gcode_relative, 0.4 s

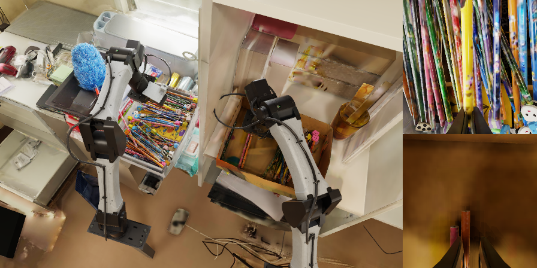R 396 -62 234, 37 5 -93, -4 -100 -7, 15. L 440 333 194, 19 -21 -96, -95 18 -23, 6. Camera -97 -2 962, 50 13 -86, 28 -96 2

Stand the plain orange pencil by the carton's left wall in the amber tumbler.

T1 G91 G1 X-0.9 Y-1.7 Z-18.3 A-1.7 B2.5 C-0.3 S16.0
T2 G91 G1 X0.0 Y0.0 Z0.0 A0.0 B0.0 C0.0 S0.0
